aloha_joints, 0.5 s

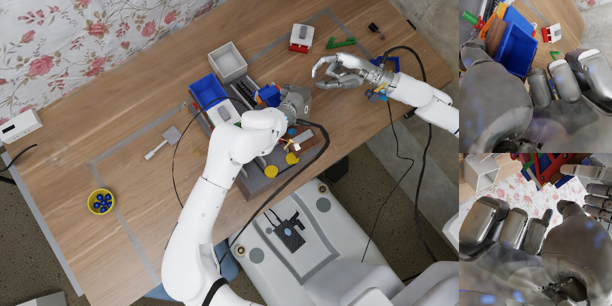R joints -74 -47 0 -103 18 24 13, 499 -180 264, 18 95 -26, -98 18 0, 12, tips -57 -150 233, -54 -168 233, -29 -143 139, -8 -143 134, 11 -149 126. L joints -10 38 63 -107 73 -56 -13, 503 -60 238, 69 -1 -72, -6 -100 -4, 80, tips -76 123 221, -78 221 221, -33 153 124, -12 156 120, 8 161 112. Camera 275 271 1205, 20 -14 -97, -58 -81 0
[-0.175, 0.663, 1.107, -1.860, 1.274, -0.979, -0.225, 0.84, -0.076, 0.123, 0.221, -0.078, 0.221, 0.221, -0.033, 0.153, 0.124, -0.012, 0.156, 0.120, 0.008, 0.161, 0.112, -1.295, -0.826, 0.000, -1.800, 0.321, 0.425, 0.218, 0.13, -0.057, -0.150, 0.233, -0.054, -0.168, 0.233, -0.029, -0.143, 0.139, -0.008, -0.143, 0.134, 0.011, -0.149, 0.126]

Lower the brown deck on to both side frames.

[-0.126, 0.711, 1.093, -1.890, 1.334, -0.940, -0.137, 0.39, -0.076, 0.123, 0.221, -0.078, 0.222, 0.221, -0.033, 0.153, 0.124, -0.012, 0.156, 0.120, 0.008, 0.161, 0.112, -1.295, -0.826, 0.000, -1.800, 0.321, 0.425, 0.218, 0.15, -0.057, -0.150, 0.233, -0.054, -0.168, 0.233, -0.029, -0.143, 0.139, -0.008, -0.143, 0.134, 0.011, -0.149, 0.126]
